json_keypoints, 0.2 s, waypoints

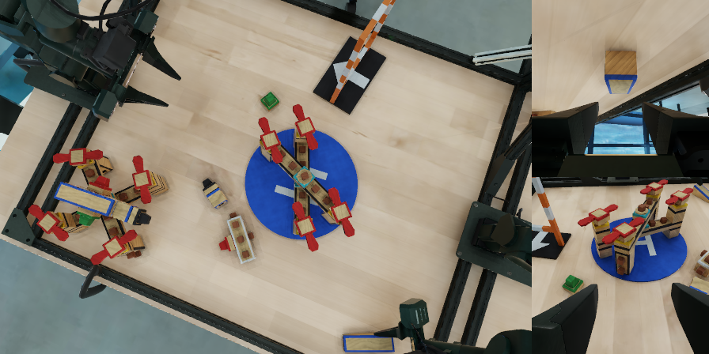R 1 -223 199, 0 88 -48, 100 0 0, 48. L 286 316 55, 33 -63 -71, 89 46 0, 49. Camera 158 31 766, -14 -7 -99, -38 93 -1
{"right": {"points": [1.0, -328.3, 256.5, -33.1, -223.0, 199.1, 35.3, -223.1, 198.9]}, "left": {"points": [246.2, 390.9, 139.5, 316.4, 331.8, 54.8, 254.9, 299.6, 54.8]}}

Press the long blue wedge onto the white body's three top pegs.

{"right": {"points": [1.2, -328.1, 256.4, -33.2, -222.7, 199.0, 35.8, -222.9, 198.7]}, "left": {"points": [247.1, 389.9, 136.1, 316.6, 330.5, 50.9, 254.9, 298.8, 51.0]}}
